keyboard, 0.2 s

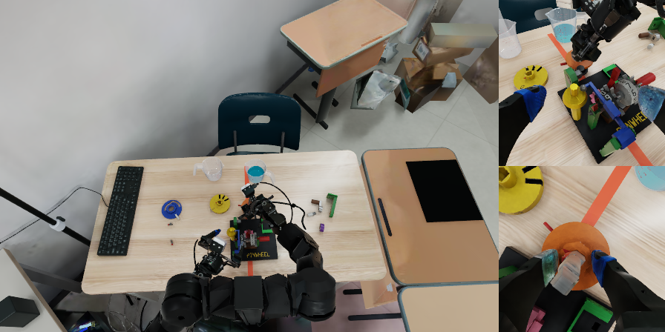R -16 1180 488, -30 84 45, 83 0 56, 33. L -85 1079 322, 45 33 83, 88 0 -48, 91. Camera 1242, -1 87 50, 100 2 0

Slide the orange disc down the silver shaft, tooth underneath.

R> a2 x15
